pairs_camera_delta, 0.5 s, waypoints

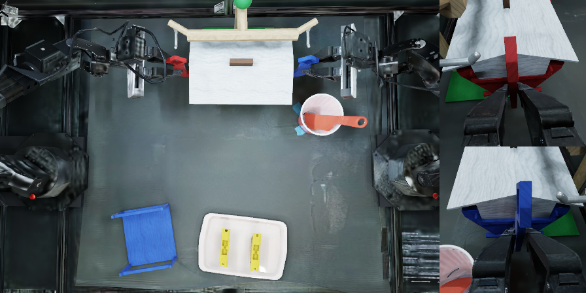R 194 -178 764, -88 1 48, 2 -100 5, 8. L -96 -179 774, 91 4 42, -2 100 -6, 8. Camera 900, -2 -7 -100

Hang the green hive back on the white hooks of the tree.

R: position x=+0 y=-8 z=-1 rotation rx=+0.0 ry=-0.3 rz=+0.2 grip=-8 | L: position x=+1 y=-7 z=-4 rotation rx=+0.2 ry=+0.6 rz=+0.0 grip=-8
